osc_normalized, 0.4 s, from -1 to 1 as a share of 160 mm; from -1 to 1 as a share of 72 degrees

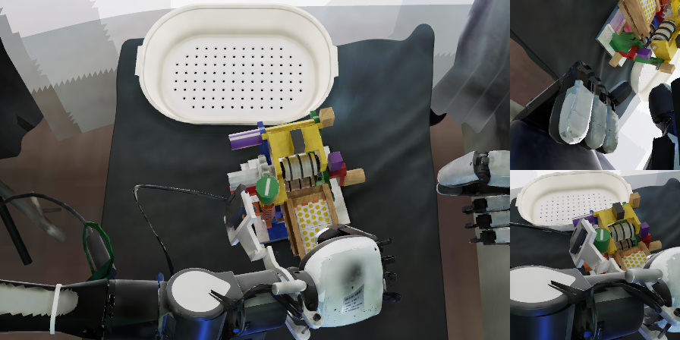R 406 -179 188, 33 93 -18, -2 19 98, 20, tips 15 98 80, 17 51 84, 20 76 14, 36 76 4, 53 77 -6. L 309 -46 109, -11 -15 -98, 27 -96 11, 58, tips 42 -112 63, 39 -29 68, 22 -65 6, 36 -66 -10, 51 -64 -22. Camera 148 15 843, 36 5 -93, 8 -100 -2

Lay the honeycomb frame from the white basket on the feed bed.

[0.000, 0.000, 0.000, 0.000, 0.000, 0.000, 0.45, 0.000, 0.000, 0.000, 0.000, 0.000, 0.000, 0.000, 0.000, 0.000, 0.000, 0.000, 0.000, 0.000, 0.000, 0.000, 0.003, 0.034, -0.011, 0.015, 0.002, 0.004, 0.69, 0.000, 0.000, 0.000, 0.000, 0.000, 0.000, 0.000, 0.000, 0.000, 0.000, 0.000, 0.000, 0.000, 0.000, 0.000]
